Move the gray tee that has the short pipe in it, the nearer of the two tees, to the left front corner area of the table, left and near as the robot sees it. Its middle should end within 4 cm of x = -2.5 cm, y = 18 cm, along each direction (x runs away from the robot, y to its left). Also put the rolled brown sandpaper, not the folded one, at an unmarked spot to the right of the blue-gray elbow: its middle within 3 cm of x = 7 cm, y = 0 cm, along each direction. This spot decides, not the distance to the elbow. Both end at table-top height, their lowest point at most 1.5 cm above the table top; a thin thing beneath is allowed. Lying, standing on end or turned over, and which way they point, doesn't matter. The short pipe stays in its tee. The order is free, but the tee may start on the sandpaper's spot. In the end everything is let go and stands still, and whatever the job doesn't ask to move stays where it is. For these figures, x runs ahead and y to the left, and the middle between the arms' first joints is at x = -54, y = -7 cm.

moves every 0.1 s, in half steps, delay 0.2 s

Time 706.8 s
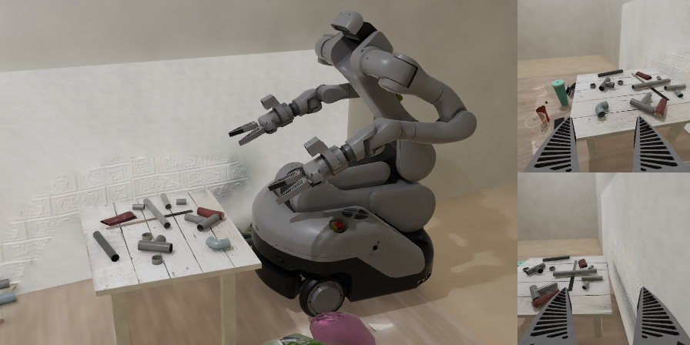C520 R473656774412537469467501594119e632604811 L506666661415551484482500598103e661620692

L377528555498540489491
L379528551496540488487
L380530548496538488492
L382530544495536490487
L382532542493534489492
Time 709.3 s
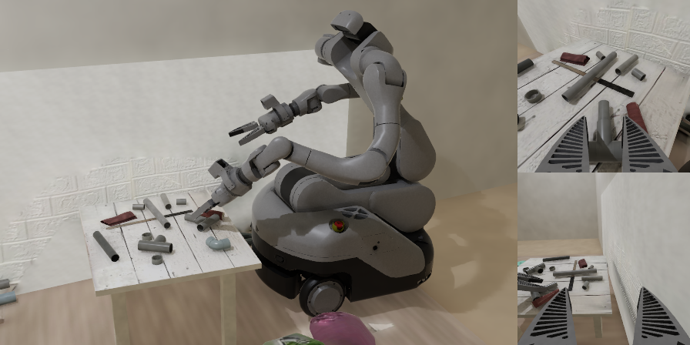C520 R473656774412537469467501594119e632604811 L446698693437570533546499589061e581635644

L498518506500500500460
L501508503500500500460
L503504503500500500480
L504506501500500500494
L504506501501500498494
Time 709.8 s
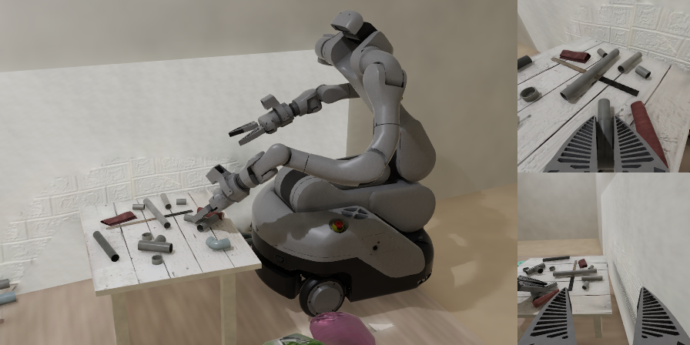C520 R473656774412537469467501594119e632604811 L444701693437570534546499589027e580636645

L504506501501500498494
L504504501501500498504
L504504500
L504504500
L504504501
L504504501
L503504499
L503504499
L502504501
L502480501
L502456501
L507426488499494502500
L514410473499488502500
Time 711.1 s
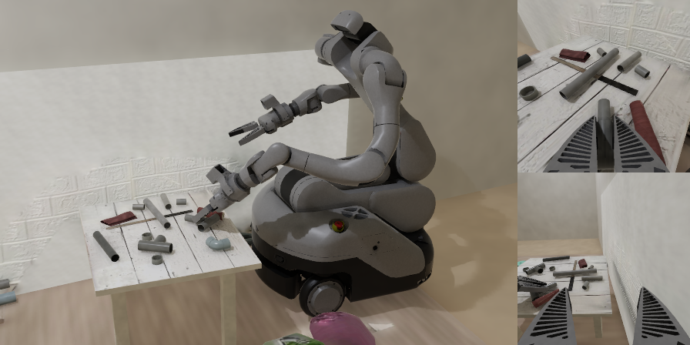C520 R473656774412537469467501594119e632604811 L445699693438571533546498589027e581636646

L540436442500470500500
L559460415500456500500
L574488414503452499500
L574498414503452499500
L574504410503452499500
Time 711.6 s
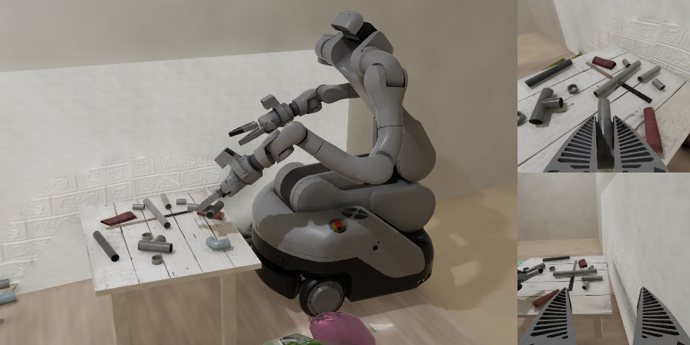C520 R473656774412537469467501594119e632604811 L454683674430570512517500598027e591640649

L573504412503452499500
L573510401501450498500
L574512391500446500500
L567530410502452501500
L559542420502458501500
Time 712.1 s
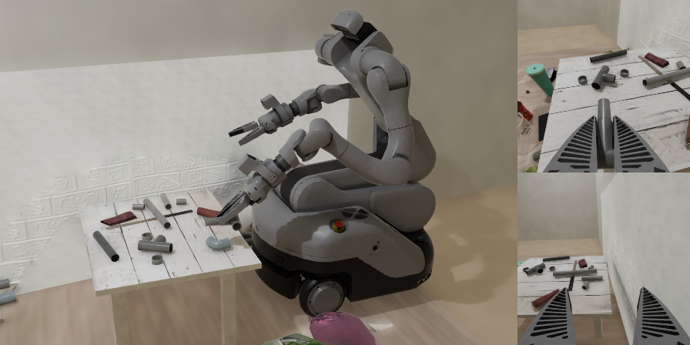C520 R473656774412537469467501594119e632604811 L471685647431570481473500596027e607646660

L535560451502474501500e543496516
L514574484502490501500e540486485
L506562496
L504542495
L501518496
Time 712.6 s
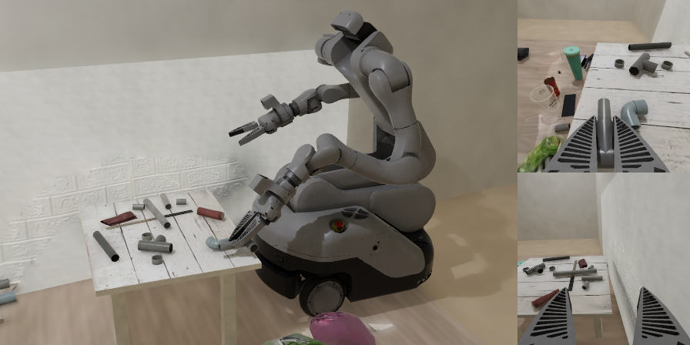C520 R473656774412537469467501594119e632604811 L479699637436570469455499589027e616647667

L501504498
hold
hold
L501500498498500499517
L501500498498500499517
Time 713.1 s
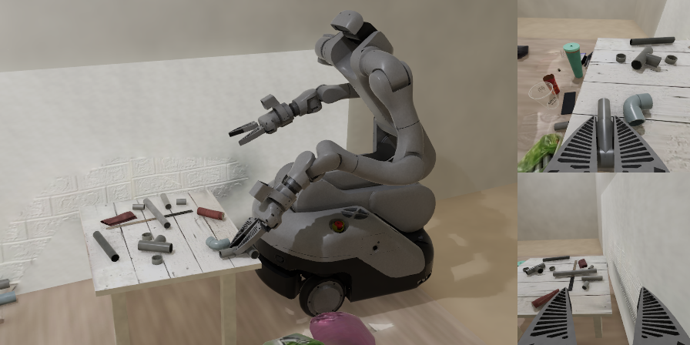C520 R473656774412537469467501594119e632604811 L479701636436570468455499589027e618647667

L499498497500500500511
L499496497
L500468500
L499440502
L486416527500508500500e473502486
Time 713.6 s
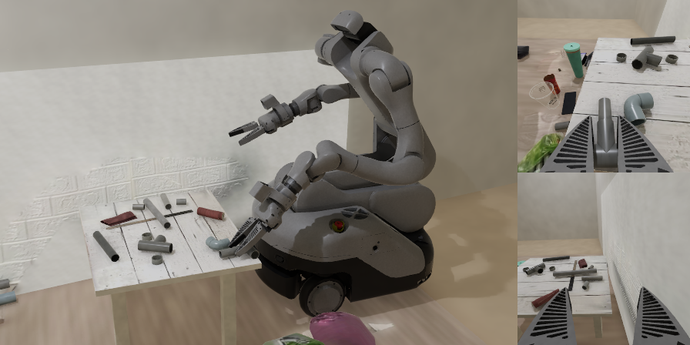C520 R473656774412537469467501594119e632604811 L479701636436570468455499589042e617647666

L479412550500518500500e461500477
L470432576499534497506
L464458608501544496506
L463476612498548495507
L465488606496548494500e450446405
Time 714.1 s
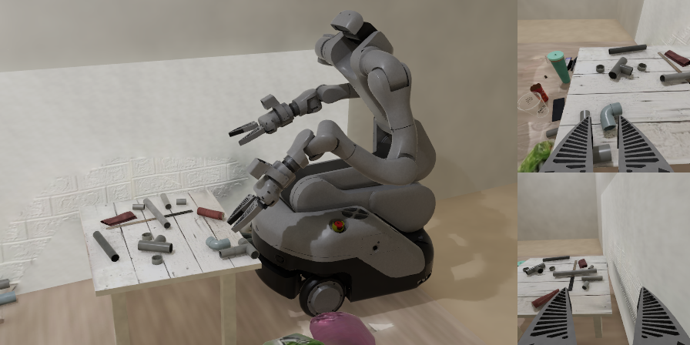C520 R473656774412537469467501594119e632604811 L476685651433572481471498596046e610645660

L465494606496548494505e436444413
L459492604498548495500
L457494606498546495506
L453498604497544497505
L450504588496538499505e402434453
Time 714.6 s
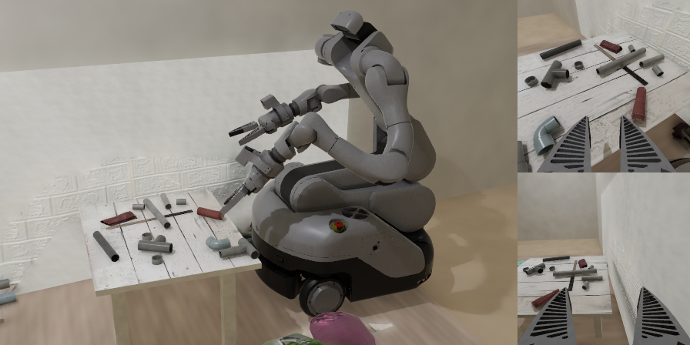C520 R473656774412537469467501594119e632604811 L468686686438577513519498598055e593633640

L446504572496532500500e406434461
L448508538495520502500
L451510523497510503500
L472506513
L485494505e488486493
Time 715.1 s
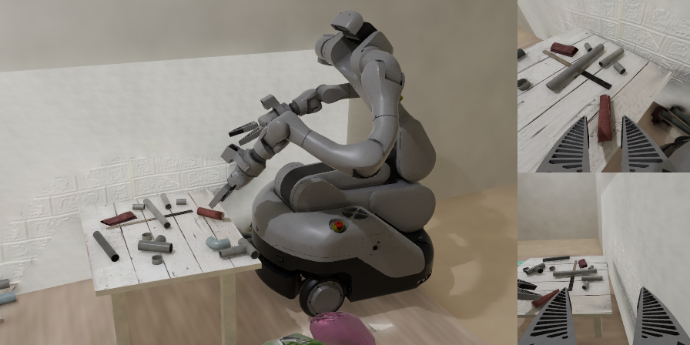C520 R473656774412537469467501594119e632604811 L459692704445579526542500591059e574623634

L492492499e497486490
L493492495
L496494500
L499496504
L499496502
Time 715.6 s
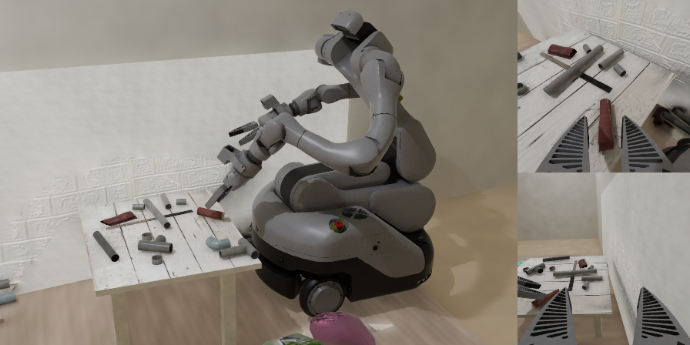C520 R473656774412537469467501594119e632604811 L458692705445579526543500590059e572621633

hold
hold
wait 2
L497518503
L492534504
L491542501502500501500
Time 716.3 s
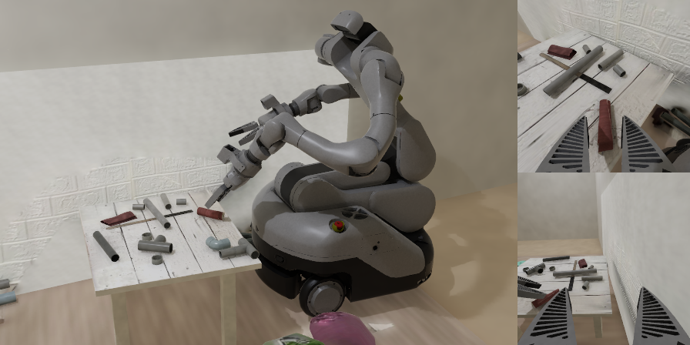C520 R473656774412537469467501594119e632604811 L457692705445579527543500590059e571621633

L491542501
L494536500
L497530501
L499516502500500500460e497496497
L500508500500500500460e500494496
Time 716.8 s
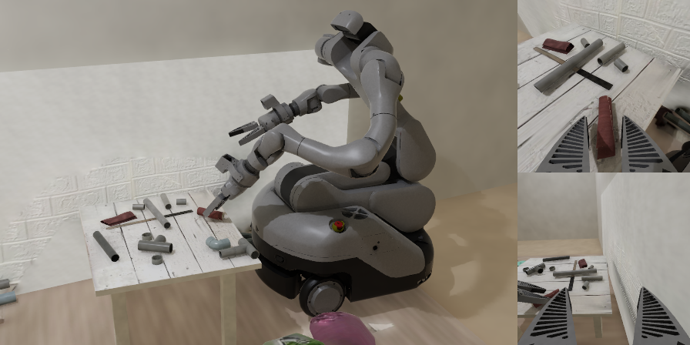C520 R473656774412537469467501594119e632604811 L455701706444578527543499590059e571622634

L498500495499498502477
L500500496500498500495
L503502499500500500495
L502504501500500500495
L502504501500500500505
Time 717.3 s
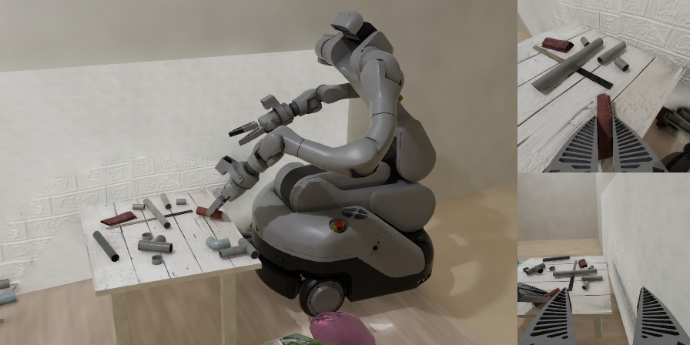C520 R473656774412537469467501594119e632604811 L455702706444578527543499590023e571621634

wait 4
L499474497500500500507
L498450495
L487426476
L478414456
L456432416
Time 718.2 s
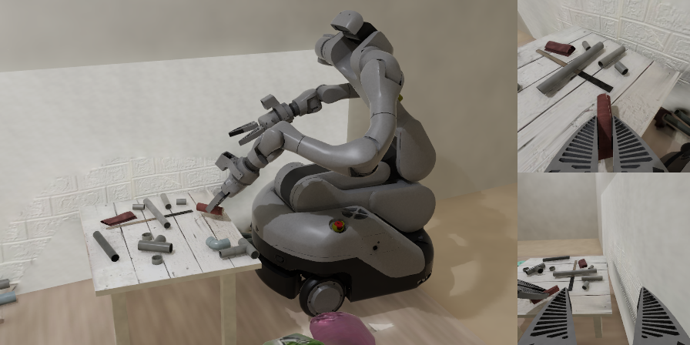C520 R473656774412537469467501594119e632604811 L455694705444578528542498591023e570618632

L443456388e483418460
L434498371e484430468
L432522373
L455552415
L470562448
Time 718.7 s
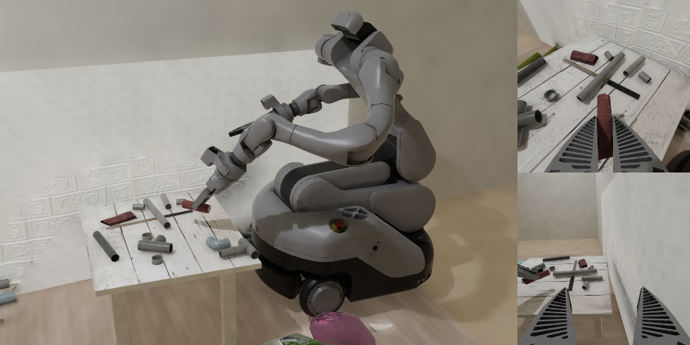C520 R473656774412537469467501594119e632604811 L443690681445578528543499590023e567607627

L488556481
L494542493
L497524501
L499508502
hold
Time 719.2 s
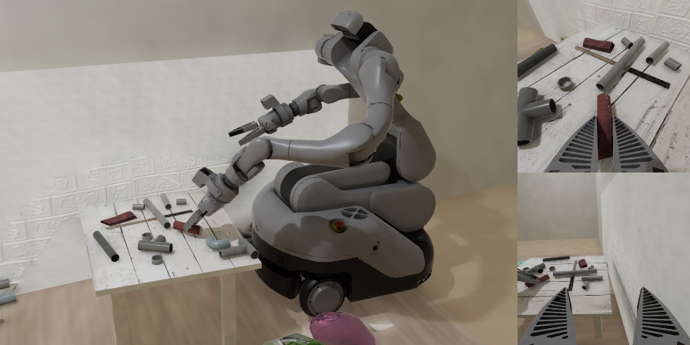C520 R473656774412537469467501594119e632604811 L440702675444578527543499591023e565607627

hold
hold
L498498499500500500521
L500498500500500500521
L498498499500500500513
L498496499
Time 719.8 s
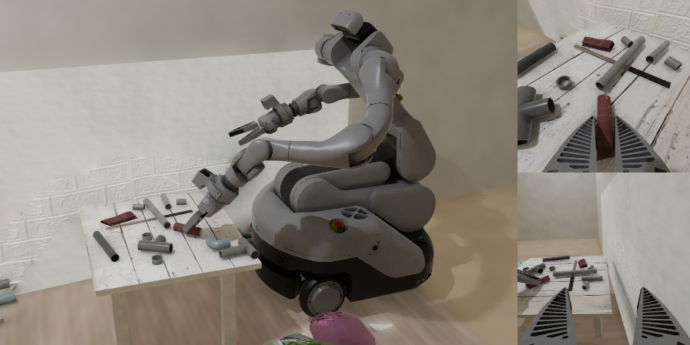C520 R473656774412537469467501594119e632604811 L440702675444578527543499590041e565607627

L503472499
L504448500
L516424497500500500507
L529412498500500500507
L548420496498500499513
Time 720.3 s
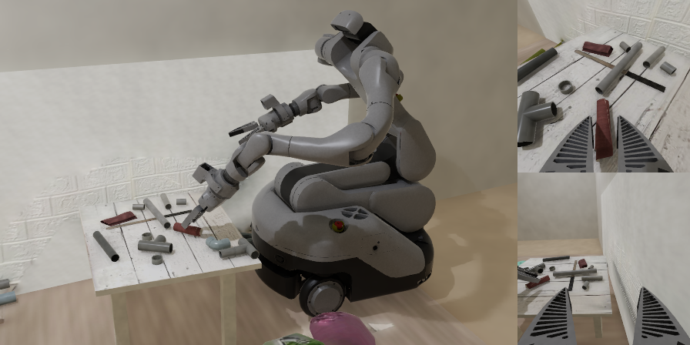C520 R473656774412537469467501594119e632604811 L440695675444578528543499590044e567606626

L563432497498500499510
L568458500499500497512
L565478498499500497508
L541494498499500497505
L520506499
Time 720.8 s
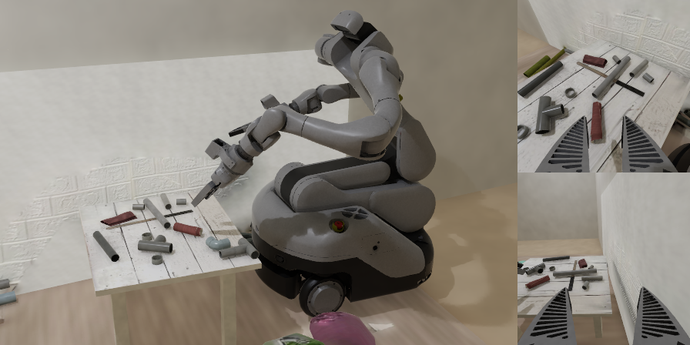C520 R473656774412537469467501594119e632604811 L453676675443577528542499591063e577599621

L506504500
L506502502
L506502502
L504502501
hold
hold
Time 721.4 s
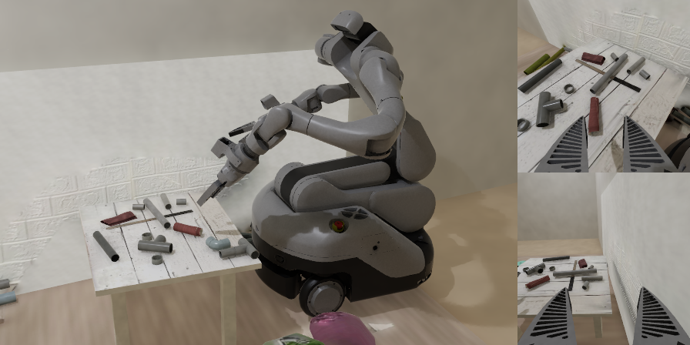C520 R473656774412537469467501594119e632604811 L455676675443578527542499591064e580598620

hold
hold
hold
hold
hold
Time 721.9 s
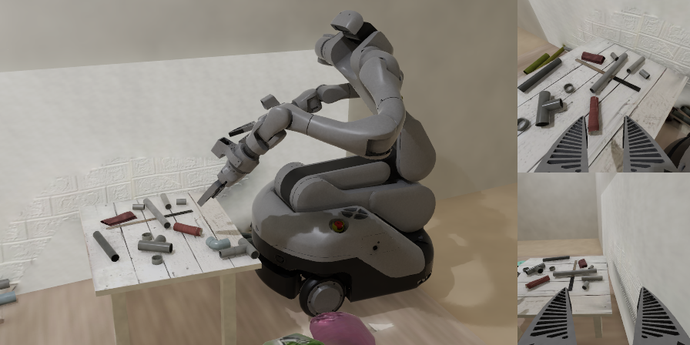C520 R473656774412537469467501594119e632604811 L455676675444578527543499591064e580598620

hold
hold
hold
hold
hold
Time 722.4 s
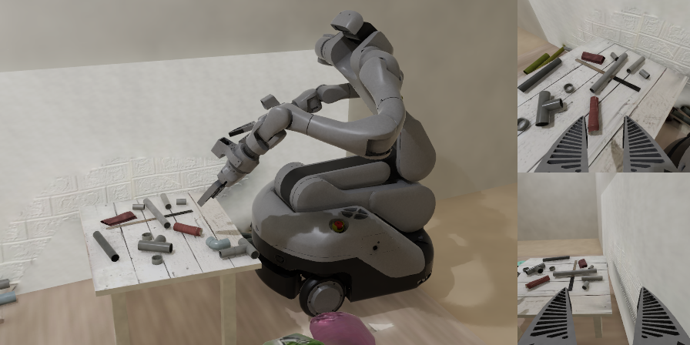C520 R473656774412537469467501594119e632604811 L455676675444578527543499591064e580598620

hold
hold
hold
hold
hold
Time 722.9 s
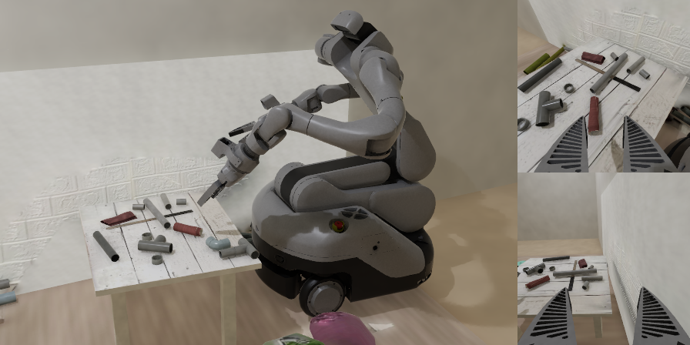C520 R473656774412537469467501594119e632604811 L455676675444578527543499591064e580598620

done
